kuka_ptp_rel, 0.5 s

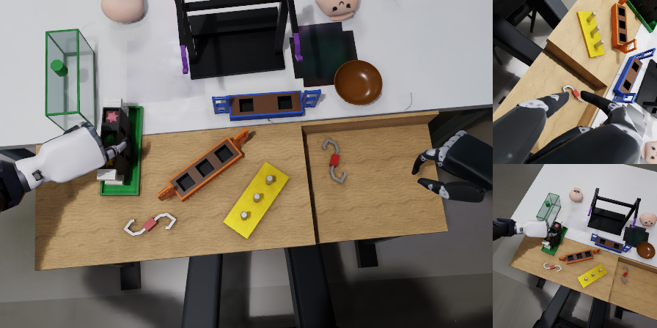R joints -53 -88 72 -13 23 -24 0, 368 -277 231, 1 61 -80, 76 51 40, 13, tips -3 99 166, -4 132 183, -15 93 120, -33 96 122, -55 97 120. L joints -69 69 -92 17 65 -20 46, 491 279 138, 59 -8 -80, 3 -99 11, 71, tips -2 96 161, -2 189 162, 8 104 106, 27 105 107, 46 109 109. Camera 223 20 1014, 23 -2 -97, -7 -100 0

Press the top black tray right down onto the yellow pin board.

R: GRIP(18.0)
L: PTP_REL {A1 -2.05, A2 -1.00, A3 -5.00, A4 1.00, A5 -1.72, A6 2.00, A7 1.43}
L: GRIP(77.0)
